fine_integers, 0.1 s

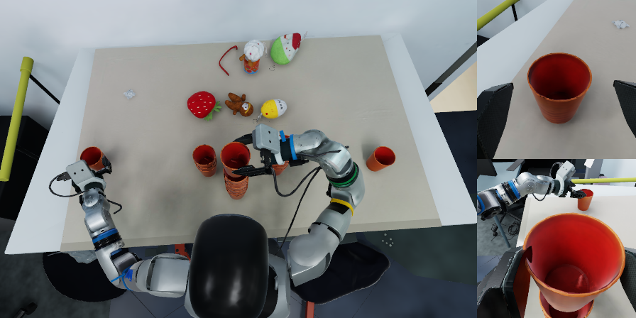R 237 -13 303, 6 94 -35, 100 -6 3, 66. L 339 429 101, 87 35 -36, 38 -93 0, 80. Camera 2 1 872, 38 -3 -93, -9 -100 0
23721,-1346,30313,-15066,-14534,-10774,6650,33854,42877,10145,-23774,-4659,-16370,8050

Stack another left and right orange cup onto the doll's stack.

23665,-1347,30087,-15070,-14546,-10769,5532,33822,42883,10171,-23752,-4608,-16349,8162
